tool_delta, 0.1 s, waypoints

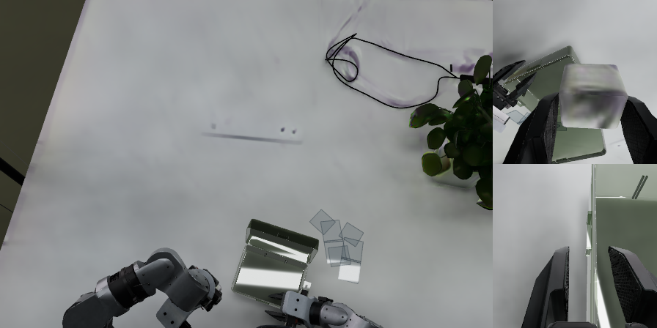R 73 1024 108, -83 51 22, 25 -1 97, 29. L -66 865 123, 14 98 15, -72 -1 70, 43. Camera 1057, 1 91 42, 100 -2 0

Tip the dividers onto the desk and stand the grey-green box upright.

R500493502503501502501 L500500500500500501484
